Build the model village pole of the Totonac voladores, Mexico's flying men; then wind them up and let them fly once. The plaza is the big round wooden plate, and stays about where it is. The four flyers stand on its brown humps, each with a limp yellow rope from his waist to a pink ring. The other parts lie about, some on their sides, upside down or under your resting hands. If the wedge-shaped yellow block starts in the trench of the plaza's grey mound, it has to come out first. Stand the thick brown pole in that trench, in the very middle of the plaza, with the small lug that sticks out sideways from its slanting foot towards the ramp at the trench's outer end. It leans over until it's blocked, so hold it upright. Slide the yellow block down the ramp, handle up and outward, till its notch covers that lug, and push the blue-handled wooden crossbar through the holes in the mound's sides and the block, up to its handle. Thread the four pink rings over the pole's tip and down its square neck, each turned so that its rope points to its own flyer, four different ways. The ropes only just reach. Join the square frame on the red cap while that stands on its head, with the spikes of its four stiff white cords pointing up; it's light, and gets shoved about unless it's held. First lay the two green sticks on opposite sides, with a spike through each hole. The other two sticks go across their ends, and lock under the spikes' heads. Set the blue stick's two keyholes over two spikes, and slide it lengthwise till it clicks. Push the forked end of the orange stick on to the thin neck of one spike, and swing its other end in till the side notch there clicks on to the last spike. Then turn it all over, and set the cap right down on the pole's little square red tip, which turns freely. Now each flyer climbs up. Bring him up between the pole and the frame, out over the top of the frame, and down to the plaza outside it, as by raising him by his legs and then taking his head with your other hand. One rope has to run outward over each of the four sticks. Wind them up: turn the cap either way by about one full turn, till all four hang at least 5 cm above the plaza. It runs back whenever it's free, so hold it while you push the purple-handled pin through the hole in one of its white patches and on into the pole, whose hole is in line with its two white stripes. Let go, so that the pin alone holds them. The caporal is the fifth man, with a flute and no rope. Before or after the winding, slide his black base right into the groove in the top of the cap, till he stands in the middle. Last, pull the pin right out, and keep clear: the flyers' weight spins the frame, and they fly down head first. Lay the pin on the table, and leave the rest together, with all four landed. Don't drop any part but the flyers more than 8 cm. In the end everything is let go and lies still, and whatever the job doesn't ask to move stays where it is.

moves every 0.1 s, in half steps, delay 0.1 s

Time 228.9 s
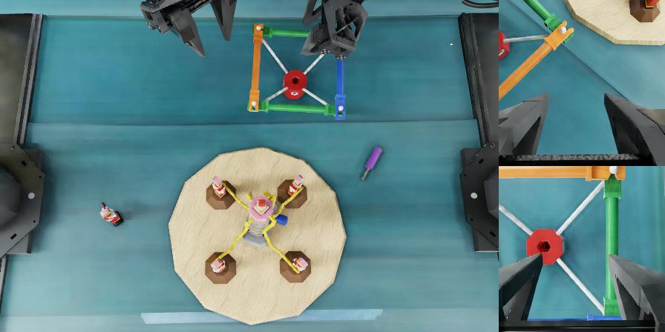C574 R522665352457590500506503600053 L485648338536579449428488431045

R491506488500498484500 L472466505474460497505
R493506487500498484500 L472468505472460496500
R492506489501500485500 L472468505473460495500
R492506489502500483500 L472468505473460495500
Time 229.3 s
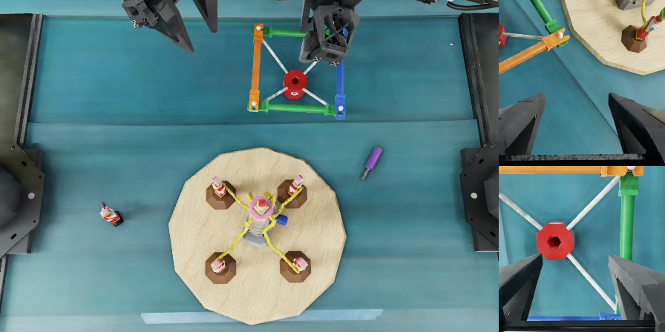C574 R521667349466594499506503600053 L481643338548570447445477420050

R492508489501500482505 L474470506472460496506
R492510489500498484505 L472472505472460496506
R493508492501500485500 L472472505472460496500
R495508493501500485500 L475472505471460495500
